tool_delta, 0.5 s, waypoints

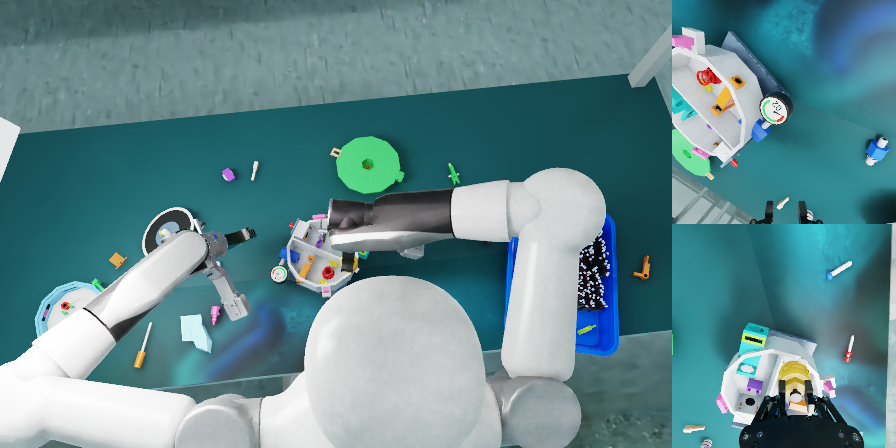R 15 1082 331, 0 100 -1, -12 -1 -99, 21. L -226 1105 392, 25 87 42, -87 39 -29, 29. Camera 1260, -1 93 36, 100 1 0

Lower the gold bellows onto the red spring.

R456504516500501477479 L500500500500500500500
